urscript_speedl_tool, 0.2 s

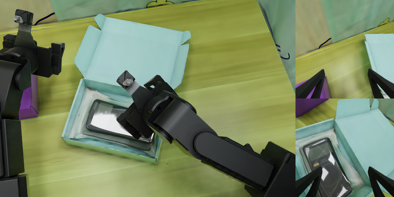R -27 678 296, -45 71 54, 66 -14 74, 81. L -235 650 428, 19 57 80, 97 0 -23, 75. Camera 775, 0 91 41, 100 0 0

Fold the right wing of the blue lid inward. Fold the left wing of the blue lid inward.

speedl(in_tool([0.014, 0.051, -0.036, -0.47, 0.24, 0.42]), a=5) # right
rq_move(50) # right
speedl(in_tool([0.005, 0.049, 0.016, 0.00, 0.00, 0.00]), a=5) # left
rq_move(64) # left
